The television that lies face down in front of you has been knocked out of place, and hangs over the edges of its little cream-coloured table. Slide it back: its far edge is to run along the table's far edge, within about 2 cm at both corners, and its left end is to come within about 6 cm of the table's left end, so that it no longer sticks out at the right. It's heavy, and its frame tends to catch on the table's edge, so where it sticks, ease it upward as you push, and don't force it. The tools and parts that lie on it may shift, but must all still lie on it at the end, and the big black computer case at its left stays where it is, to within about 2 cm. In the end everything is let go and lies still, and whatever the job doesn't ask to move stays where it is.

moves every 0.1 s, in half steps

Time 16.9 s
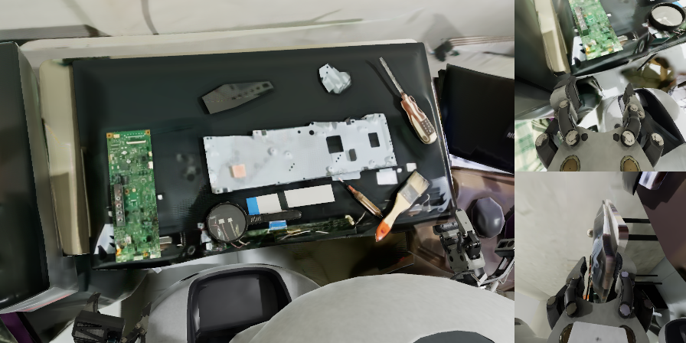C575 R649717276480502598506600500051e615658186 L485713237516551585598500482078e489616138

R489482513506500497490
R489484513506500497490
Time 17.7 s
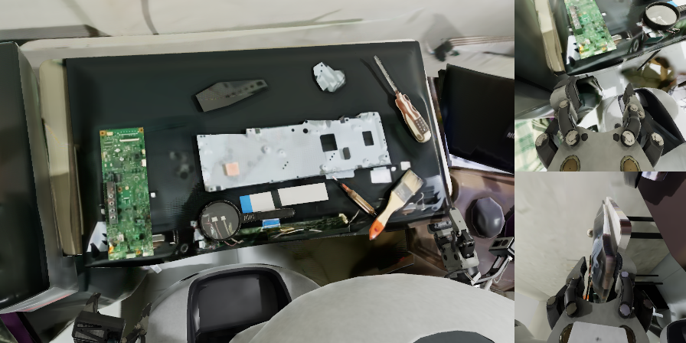C575 R645717277480502598506600500051e612658186 L485713236515551585598500482078e489616138

R489482515506498497490
R489482513506498497490
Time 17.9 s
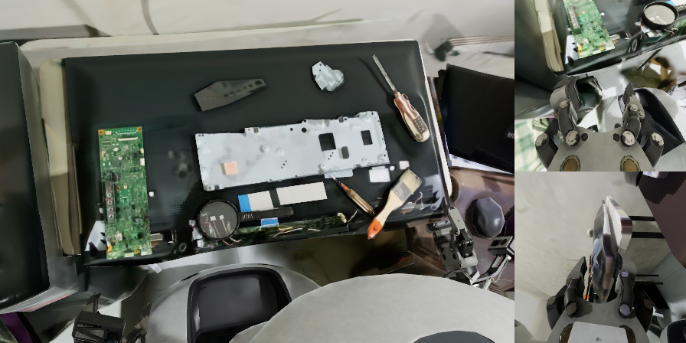C575 R644717277480502598506600500051e612658186 L485713236515551585598500482078e489616138

R489482513506498499490
R489484513506498499490
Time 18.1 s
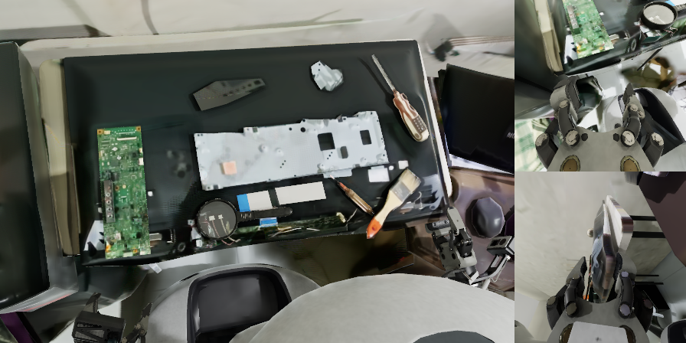C575 R644717277480502598506600500051e612658186 L485713236515551585598500482078e489616138

R489484513506498497490
R491484513506500497490
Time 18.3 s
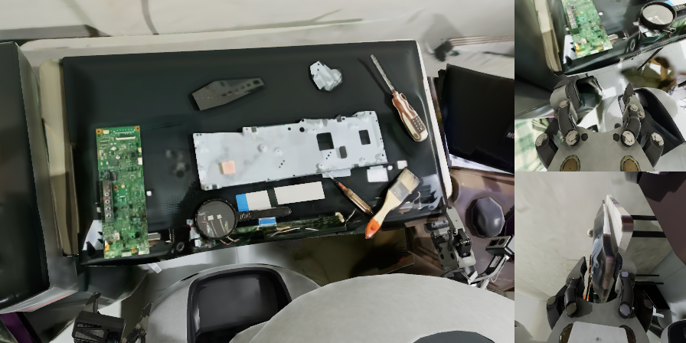C575 R643717277480502598506600500051e611658186 L485713236515551585598500482078e489616138

R493482513506498497490
R495482514506498499490
